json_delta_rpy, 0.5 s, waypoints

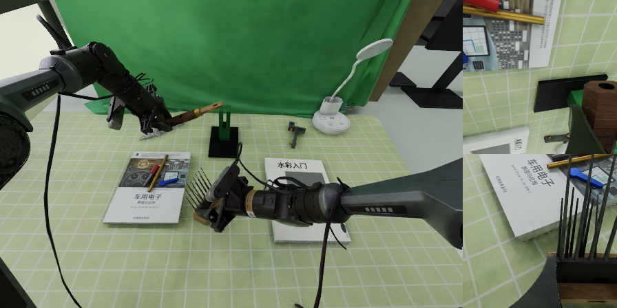R 275 77 53, 35 73 -58, 90 -43 0, 73. L 461 211 143, 26 -40 -88, 96 12 24, 28. Camera 13 38 515, 67 -2 -74, 1 -100 4

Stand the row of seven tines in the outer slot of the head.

{"right": {"position": {"x": 1.9, "y": -0.7, "z": -0.6}, "rotation": {"roll": -0.1, "pitch": 0.1, "yaw": 0.0}, "grip": 0.87}, "left": {"position": {"x": 0.5, "y": -0.3, "z": -0.1}, "rotation": {"roll": 0.0, "pitch": -0.3, "yaw": 0.2}, "grip": 0.00}}
